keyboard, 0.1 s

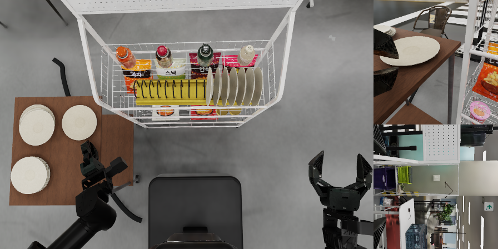R 400 733 10, 9 1 100, 100 0 -9, 94. L -445 1063 25, -40 59 70, 31 81 -50, 14. Camera 1097, -4 99 10, 100 4 0

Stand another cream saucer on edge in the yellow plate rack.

L> a4 f5 w5
